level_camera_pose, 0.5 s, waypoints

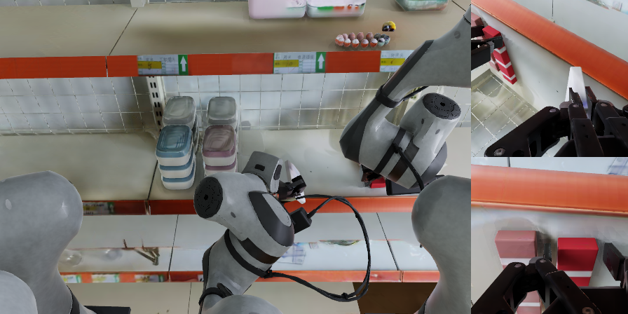R 363 687 662, -1 94 35, -100 1 -5, 57. L 128 646 586, 54 62 57, -75 66 0, 9. Camera 706, -2 67 75, 100 2 0
R591672415499594535400501495057 L532662396554562557425566500009

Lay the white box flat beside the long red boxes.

R597664407498592539400500494067 L548662407560555558433575499000
